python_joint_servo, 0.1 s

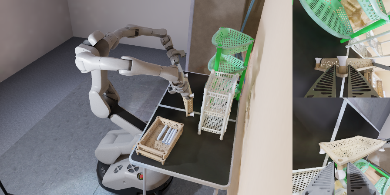R joints 19 -11 -127 -52 -28 48 -7, 630 126 188, 16 64 -75, -35 74 57, 36. L joints 123 87 -34 -81 -134 58 0, 521 400 183, 59 -50 -64, 19 -68 71, 36. Camera 886 -1462 1253, -28 77 -56, 94 34 0
right.servo_j([0.334, -0.191, -2.215, -0.899, -0.484, 0.829, -0.125])
right.gripper.move(0.036)
left.servo_j([2.142, 1.523, -0.600, -1.407, -2.339, 1.013, 0.003])
left.gripper.move(0.036)

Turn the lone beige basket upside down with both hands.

right.servo_j([0.331, -0.187, -2.215, -0.888, -0.486, 0.834, -0.129])
right.gripper.move(0.031)
left.servo_j([2.138, 1.530, -0.598, -1.403, -2.339, 1.006, -0.006])
left.gripper.move(0.031)
